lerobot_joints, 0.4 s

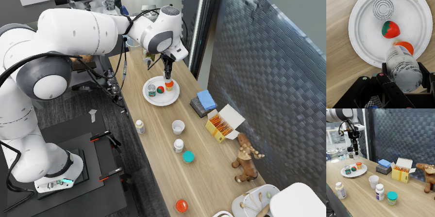R joints 15 20 5 -100 -1 123 46, 617 222 167, 1 4 -100, 45 89 4, 49. Camera 355 -364 873, 19 48 -85, 93 -37 0
{"j1.pos": 15.3, "j2.pos": 20.4, "j3.pos": 4.6, "j4.pos": -100.2, "j5.pos": -1.0, "j6.pos": 122.6, "j7.pos": 46.3, "grip.pos": 56}

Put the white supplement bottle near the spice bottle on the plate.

{"j1.pos": 20.0, "j2.pos": 24.9, "j3.pos": 5.0, "j4.pos": -93.6, "j5.pos": -3.7, "j6.pos": 119.2, "j7.pos": 55.3, "grip.pos": 10}
